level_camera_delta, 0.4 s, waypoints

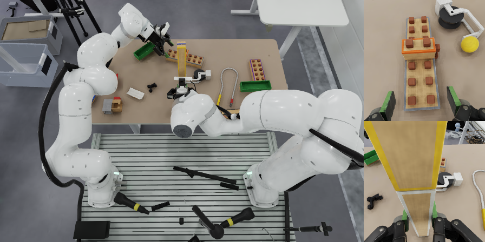R -4 872 572, -1 49 87, 100 0 2, 32. L -73 991 903, 68 71 -21, -29 0 -96, 82. Camera 1043, -1 91 41, 100 1 0

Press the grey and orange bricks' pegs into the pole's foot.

R500500500500500500468 L506505498500500500499
